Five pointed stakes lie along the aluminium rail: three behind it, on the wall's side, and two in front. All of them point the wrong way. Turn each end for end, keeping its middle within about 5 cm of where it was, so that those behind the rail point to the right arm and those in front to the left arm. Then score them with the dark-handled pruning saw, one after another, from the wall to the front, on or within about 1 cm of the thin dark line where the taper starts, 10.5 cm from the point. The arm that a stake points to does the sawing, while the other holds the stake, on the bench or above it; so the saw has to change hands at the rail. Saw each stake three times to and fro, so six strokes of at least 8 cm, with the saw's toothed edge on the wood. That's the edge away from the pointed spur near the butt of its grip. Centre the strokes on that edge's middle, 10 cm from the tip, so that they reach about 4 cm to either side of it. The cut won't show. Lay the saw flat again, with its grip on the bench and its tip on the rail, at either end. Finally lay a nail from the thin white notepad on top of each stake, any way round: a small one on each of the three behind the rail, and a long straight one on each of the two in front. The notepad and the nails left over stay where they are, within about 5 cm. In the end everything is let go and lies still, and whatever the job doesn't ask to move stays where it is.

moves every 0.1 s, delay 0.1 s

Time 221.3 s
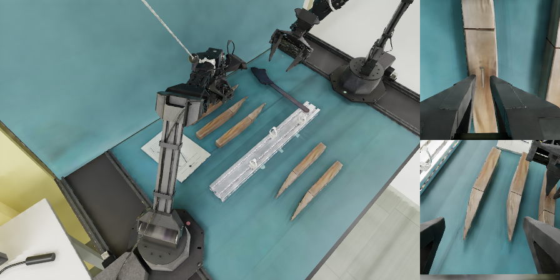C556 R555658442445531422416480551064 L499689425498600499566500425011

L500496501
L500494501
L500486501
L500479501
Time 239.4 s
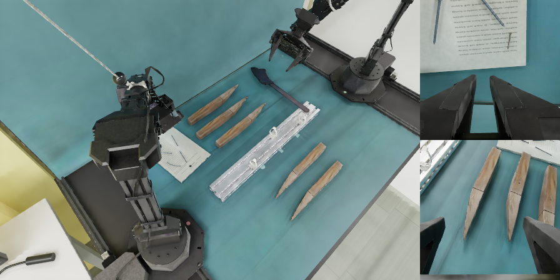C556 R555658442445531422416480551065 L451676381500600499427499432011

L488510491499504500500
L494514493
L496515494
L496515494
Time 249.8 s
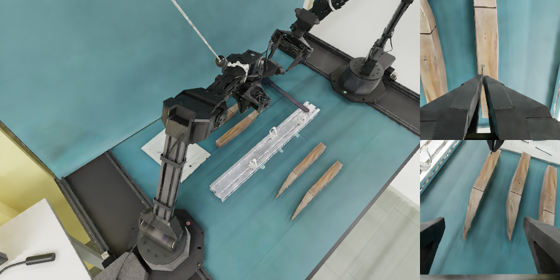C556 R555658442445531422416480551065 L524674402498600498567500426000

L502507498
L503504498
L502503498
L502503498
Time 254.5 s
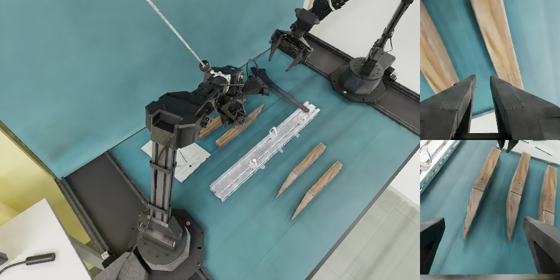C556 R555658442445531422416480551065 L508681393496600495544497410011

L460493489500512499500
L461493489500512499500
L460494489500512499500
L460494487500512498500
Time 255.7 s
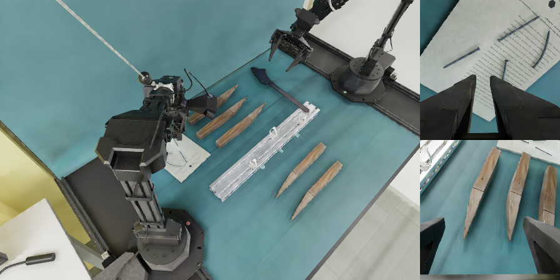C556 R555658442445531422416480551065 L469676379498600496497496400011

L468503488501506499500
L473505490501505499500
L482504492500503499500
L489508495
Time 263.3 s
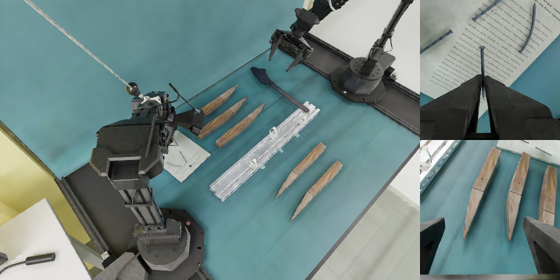C556 R555658442445531422416480551065 L464682373499600499493499400001

L535491491500496500499
L536491490500495500499
L537491490500495499499
L538490491500496499499
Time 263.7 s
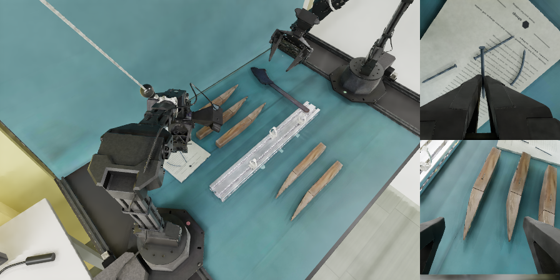C556 R555658442445531422416480551065 L477678371499600501500501400001

L538489492500495499499
L538488494501495500499
L539488494501495499499
L539487495501495499499
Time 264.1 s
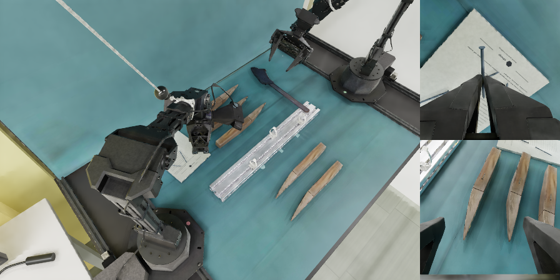C556 R555658442445531422416480551065 L490674369499600501507501400001

L538488495501495499499
L539489495501495499499
L540492494500494500499
L539494495499494500499
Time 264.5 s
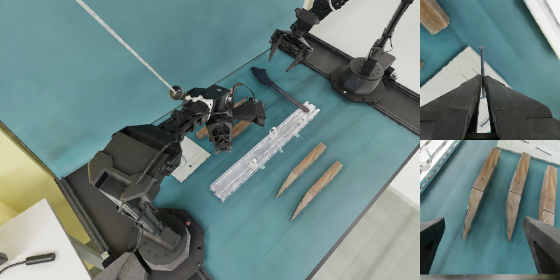C556 R555658442445531422416480551065 L504670367500600503515502401001

L540498494498494500499
L540500495498493501499
L540501494498493501499
L540501494499492501499
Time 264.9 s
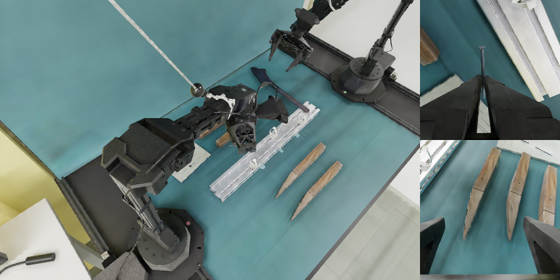C556 R555658442445531422416480551065 L518668365499600501525501403001

L541501495499492501499
L540501495499492501499
L541501495499491501499
L541501495500490500499
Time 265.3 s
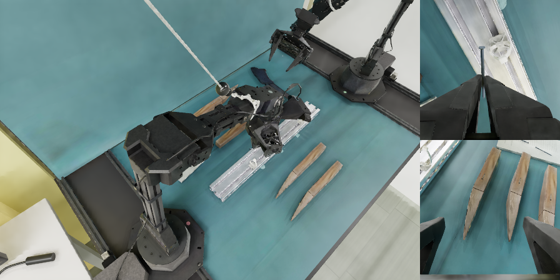C556 R555658442445531422416480551065 L532668363498600500536500407001

L541501495500490500499
L541501495500490500499
L541503494500489500499
L540502494500489500499
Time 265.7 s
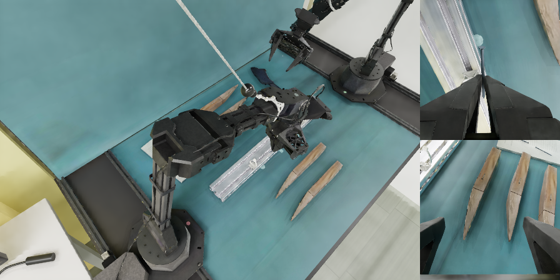C556 R555658442445531422416480551065 L546669361497600499549501413001

L539505495500489500499
L536506496501490500499
L530505497501491500499
L523503498501494500499
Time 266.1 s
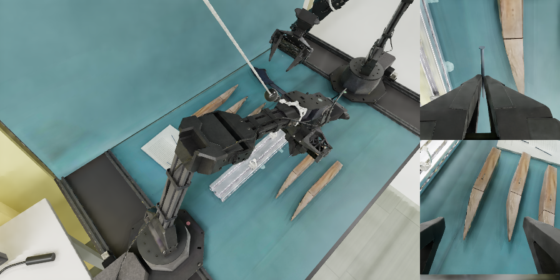C556 R555658442445531422416480551065 L559671358497600499561501421001

L516506500501496499499
L511508501501497499499
L508508502
L508506501501498499499
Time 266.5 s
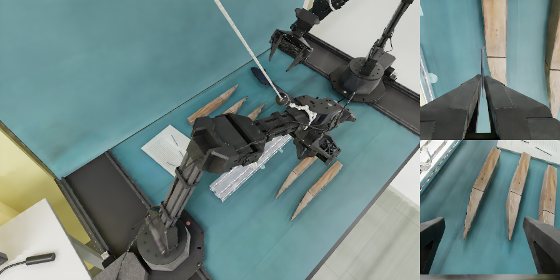C556 R555658442445531422416480551065 L564674358496600499566501425001

L507506501
L506503501
L504503501
L502505501
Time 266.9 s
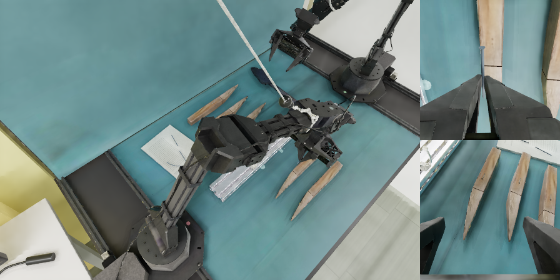C556 R555658442445531422416480551065 L566677357496600499567501426001

L502505502
L500504501
L499502500
hold
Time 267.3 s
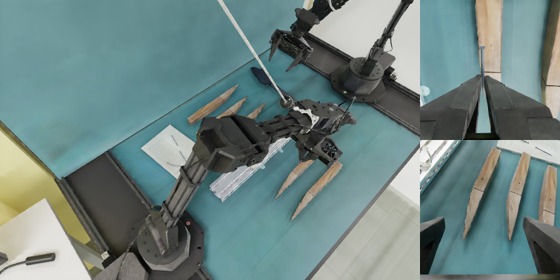C556 R555658442445531422416480551065 L567678358497600499567501426001

hold
hold
hold
hold
hold
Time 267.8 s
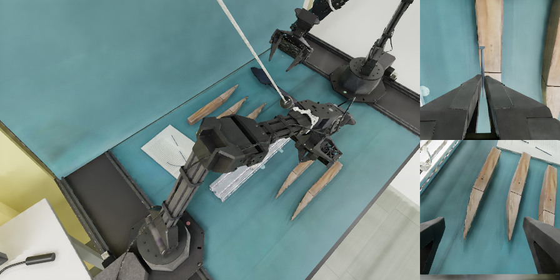C556 R555658442445531422416480551065 L567679358497600499567501426001

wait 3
L502506500
L505513499
L504512498
L502515498
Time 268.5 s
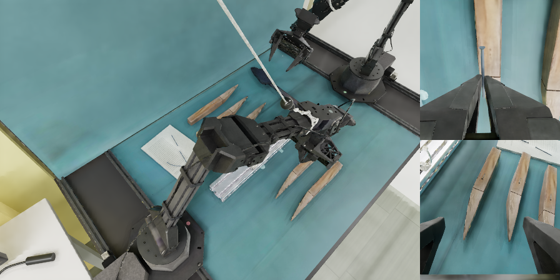C556 R555658442445531422416480551065 L567680358498600500567501426001

L501516499
L501516499
L501515499
L501513499
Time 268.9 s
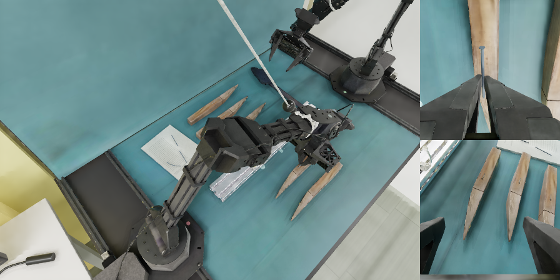C556 R555658442445531422416480551065 L568684358498600500567501426001

L500510499
L500510499
L499511499
L499512499
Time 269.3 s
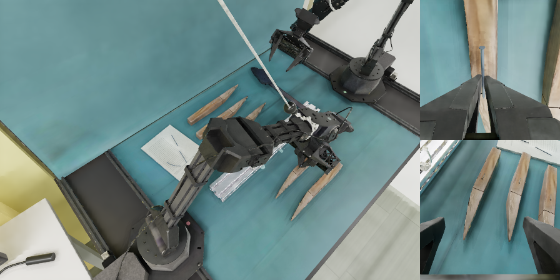C556 R555658442445531422416480551065 L568686357498600500567501426001

L499509499
L499506499
L499505499
L499505499
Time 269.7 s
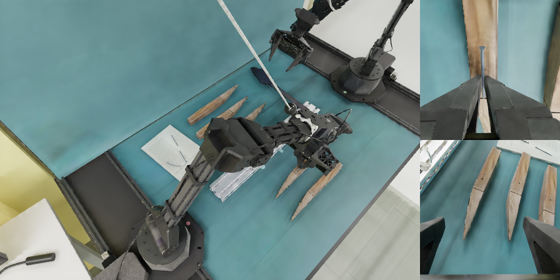C556 R555658442445531422416480551065 L568688357498600500567501426001

L499504499
L499504499
L500503500
hold
hold
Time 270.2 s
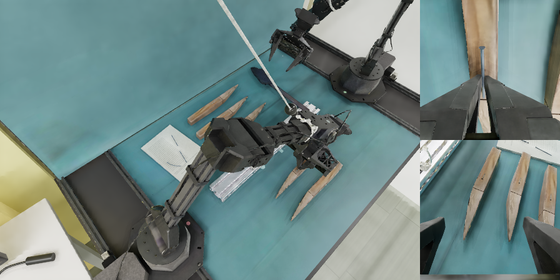C556 R555658442445531422416480551065 L568689357497600500567501426001

hold
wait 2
L500500500500500500514
L500500500500500500510
L500499500500500500507
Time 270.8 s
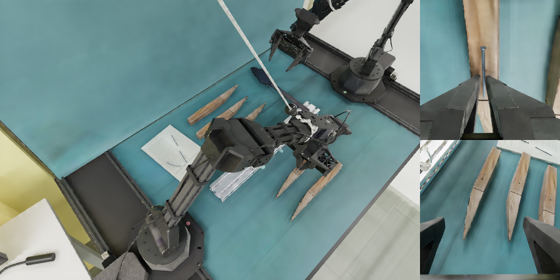C556 R555658442445531422416480551065 L568689357497600500567502426007

hold
L501496500
L501493500
L500486500
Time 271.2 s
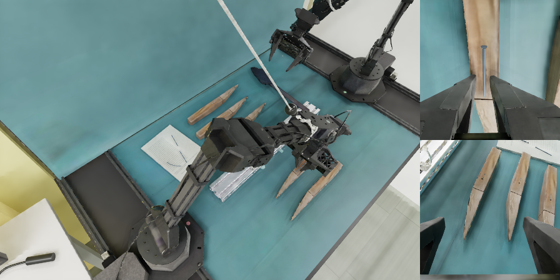C556 R555658442445531422416480551065 L568689357497600499567502426011

L501478501
L492470502501497498500
L483463504502494497500
L466459507503489496500
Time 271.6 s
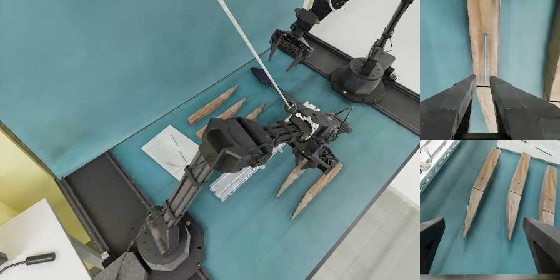C556 R555658442445531422416480551065 L567684356496600499568502427011

L451461510503484496500
L447468513503482497500
L451477512502484497500
L456483509502486498500
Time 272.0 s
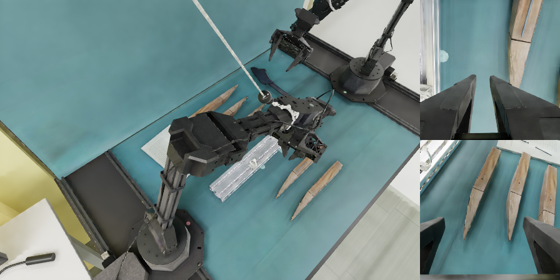C556 R555658442445531422416480551065 L553673358500600501579501439011

L457489507501486499500
L455493507500485500500
L454497508500484500500
L454498508500483500500
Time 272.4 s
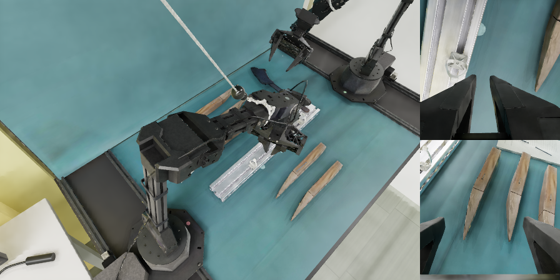C556 R555658442445531422416480551065 L539669360500600501588500453011

L454499508500483500500
L458499506500485500500
L457500506500484500500
L457500506501482500500
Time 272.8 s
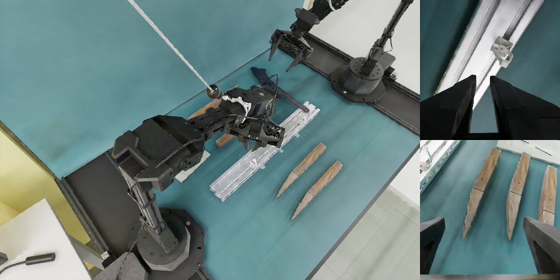C556 R555658442445531422416480551065 L525668362500600501596500471011

L462501505501484500500
L461502506500484500500
L458503506500483500500
L464503505500485500500
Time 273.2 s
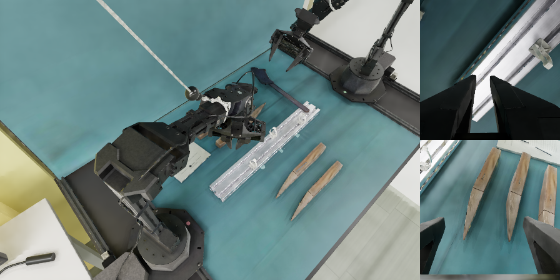C556 R555658442445531422416480551065 L512668363501600502599500490011

L464505504500484500500
L462508504499482500500
L468507503499485501500
L465509503498484501500
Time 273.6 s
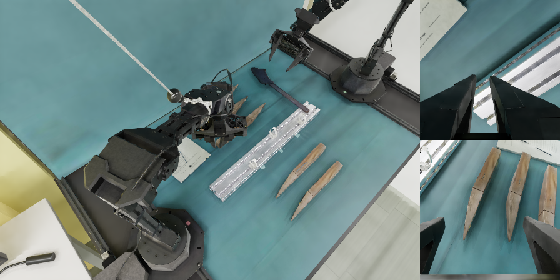C556 R555658442445531422416480551065 L501669365501600502600499509011

L462511503498482501500
L468509503498485501500
L467509503498484501500
L465510502498483501500
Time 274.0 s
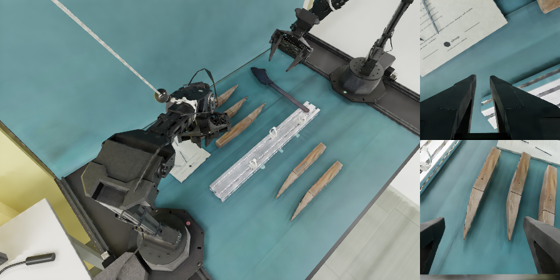C556 R555658442445531422416480551065 L490671366500600501596500528011

L470509501498486501500
L472512501498487501500
L475514500498488501500
L476514500497489501500
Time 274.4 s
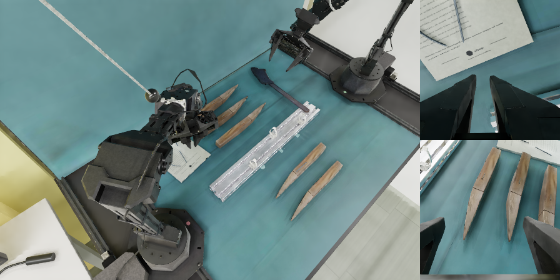C556 R555658442445531422416480551065 L482674368499600500590500543011

L483516499497493501500
L489519497498496501500
L493518497498497501500
L493516497498497501500
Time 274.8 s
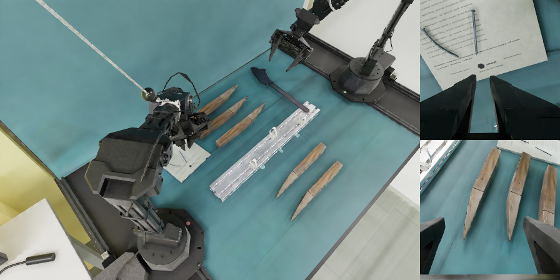C556 R555658442445531422416480551065 L478678368499600499587501549011

L493514497
L494511497
L494511497
L495513497
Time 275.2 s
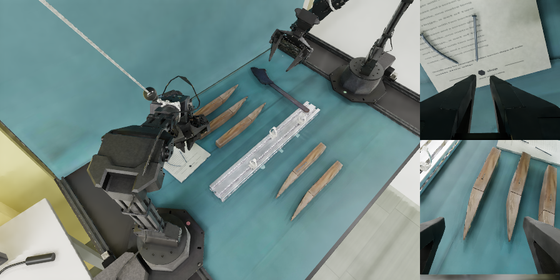C556 R555658442445531422416480551065 L477681368499600499586501550011

L495513496
L495510496
L495507496
L495505496
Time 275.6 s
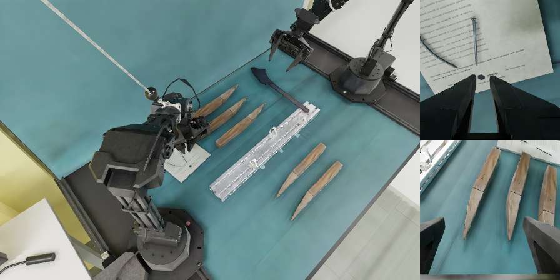C556 R555658442445531422416480551065 L477683368499600499586501551011

L495505496
L495504497
L497503499
hold
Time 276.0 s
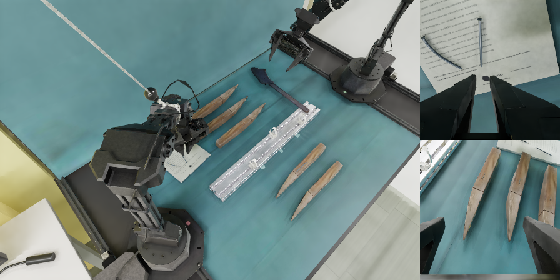C556 R555658442445531422416480551065 L476684367499600498586502551011

hold
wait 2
L498506503501501499509
L496513506501501499509
L497512504500501500505
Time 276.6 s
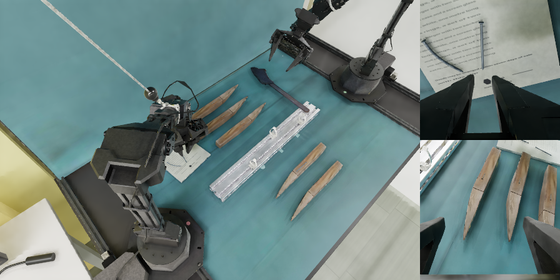C556 R555658442445531422416480551065 L475685368499600498586502551016

L498512503
L499512502
L499512502
L499510502
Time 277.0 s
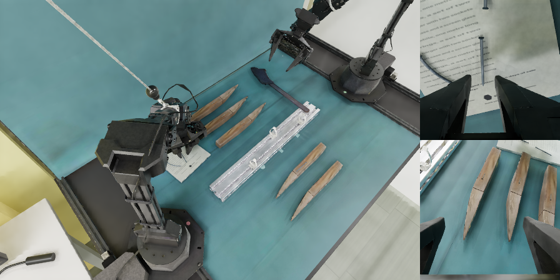C556 R555658442445531422416480551065 L475690369499600498586502551019

L499509502
L499506501
L499506500
L500507500
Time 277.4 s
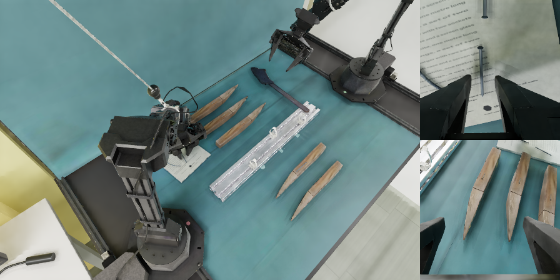C556 R555658442445531422416480551065 L474693370499600498586502551019

L500507500
L500505500
L500503500
L500503499
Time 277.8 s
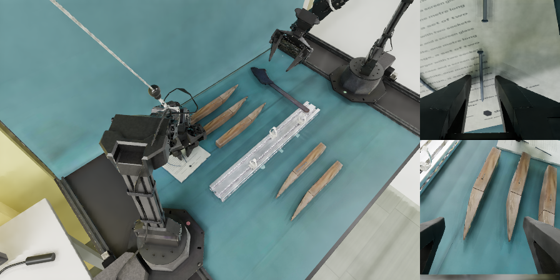C556 R555658442445531422416480551065 L474694370499600498586502551019

L500502499
L500503499
L500503500
L500503500
L500502499
L500502499
L500503499
L500503499
L500503499
L500503499
L500503499500502500480
L500503499500502500480
L499503498499501500492
L499502497
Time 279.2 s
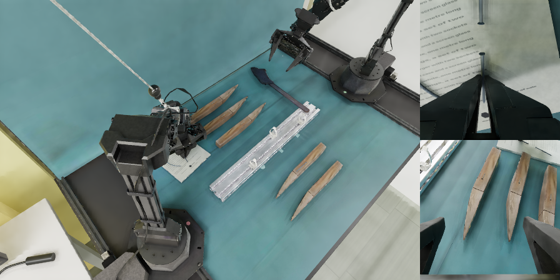C556 R555658442445531422416480551065 L474694370499600499586501550001

L499502498
L499502498
L499491498
L499480498
L500471499
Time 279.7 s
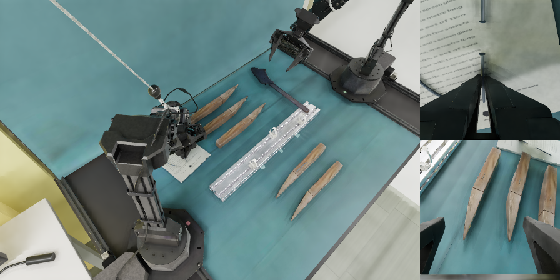C556 R555658442445531422416480551065 L474693369499600497586502550001

L501464504
L501473507503501499499
L501484507
L501491507
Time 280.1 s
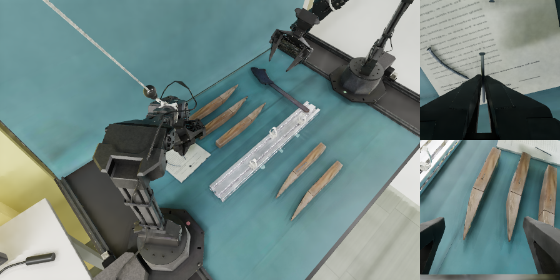C556 R555658442445531422416480551065 L474686368499600495587504550001

L502492507
L502492507
L502492507
L502494505
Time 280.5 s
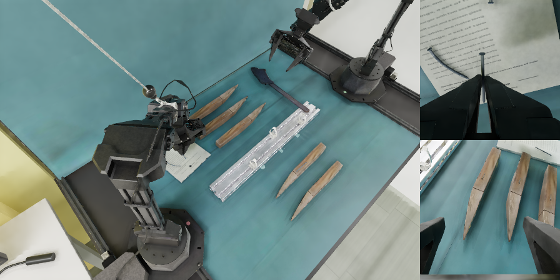C556 R555658442445531422416480551065 L474685369499600496587503550001

L501496503
L501498502
hold
hold
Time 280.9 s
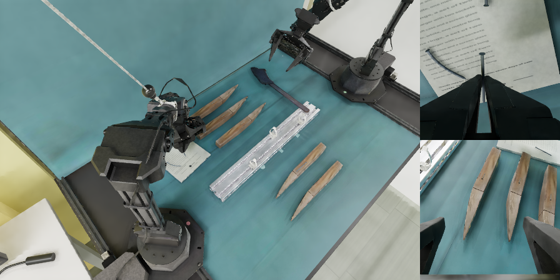C556 R555658442445531422416480551065 L474684370499600498587502550001

hold
L505497499500502500499
L510495497501505500499
L522489493502511500499
L533484490503516500499
L528488490502513500499
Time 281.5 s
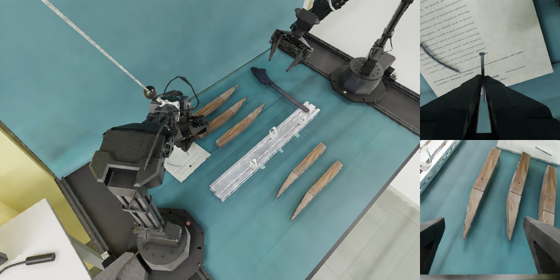C556 R555658442445531422416480551065 L478681369500600500590500544001

L528489488501514500499
L529487487502515500499
L527488488501514500499
L530487489502515500499
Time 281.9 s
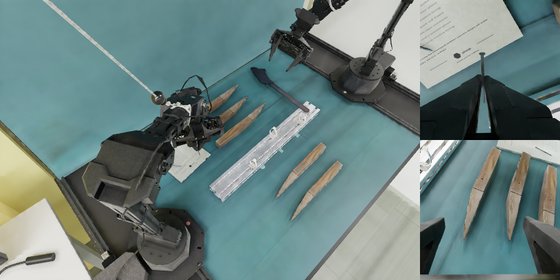C556 R555658442445531422416480551065 L488676366501600503596498528001

L532485489502516500499
L529486491503514499499
L532488490502516500499
L534490490500517500499
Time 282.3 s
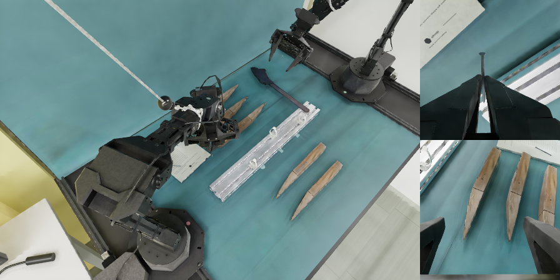C556 R555658442445531422416480551065 L498671363502600506599497512001

L530493491500514501499
L532498490499514501499
L535501489497516502499
L532502489497515502499
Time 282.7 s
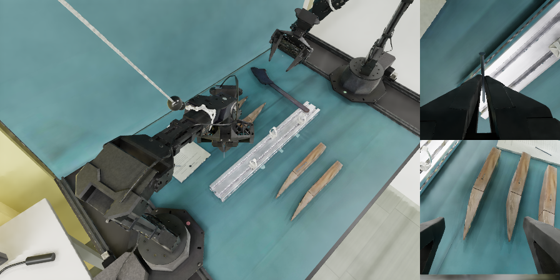C556 R555658442445531422416480551065 L508668360503600506600497494001

L533503488497515503499
L536503488497515503499
L534503488498514503499
L536502488498514502499
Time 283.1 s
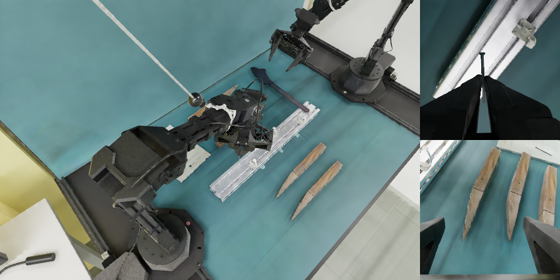C556 R555658442445531422416480551065 L520668357501600502597499477001

L537502488498515502499
L537503487498515502499
L538503486499515502499
L541503486499514502499
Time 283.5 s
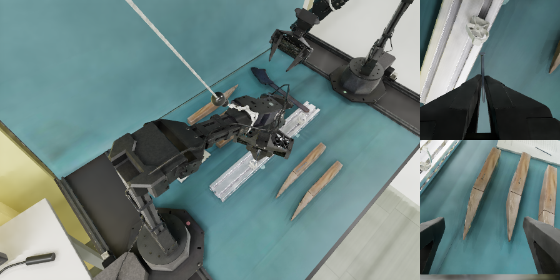C556 R555658442445531422416480551065 L532668353500600501592500461001

L540503486499514503499
L540504486499514502499
L540504486499513502499
L539504486499512502499
